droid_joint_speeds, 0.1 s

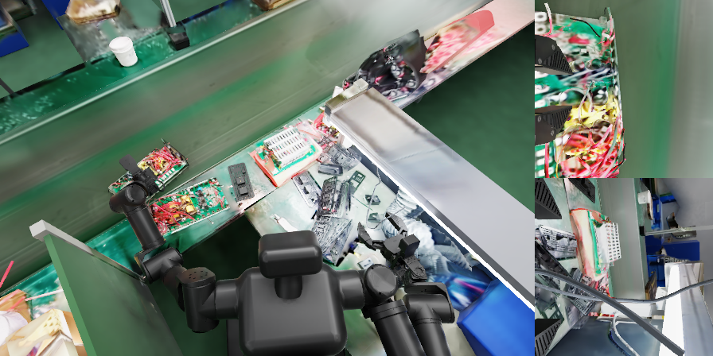R joints 88 -7 -53 -159 -52 -2 26, 265 -334 235, 93 27 -26, 27 -96 -4, 108. L joints -38 33 18 -80 65 76 56, 594 564 100, 49 39 -78, 62 -79 -1, 38. Camera -132 48 1278, 49 -2 -87, -9 -100 -2

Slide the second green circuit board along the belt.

[0.00, 0.00, 0.00, 0.00, 0.00, 0.00, 0.00, 0.00, -0.09, -0.11, -0.38, 0.05, 0.50, -0.40, 0.65, 0.52]
